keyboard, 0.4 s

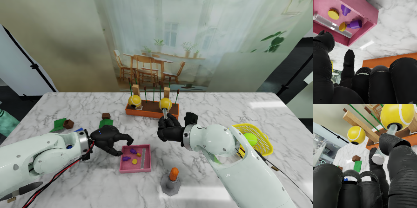R 37 438 328, -1 35 94, 94 -31 12, 10, tips 12 -131 195, 5 -152 185, -10 -130 105, 7 -131 92, 23 -123 99. L -134 525 228, 51 82 -28, 44 3 90, 33, tips -27 123 207, -33 171 192, -21 130 100, -12 126 85, 11 123 92. Camera 611, 0 74 68, 100 0 0

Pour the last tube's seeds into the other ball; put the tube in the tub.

R> a1 r13 s20 i2 l2 x10 L> a51 r15 w25 i1 q5 j8 z7 thumb -1 -1 0 index -1 1 0
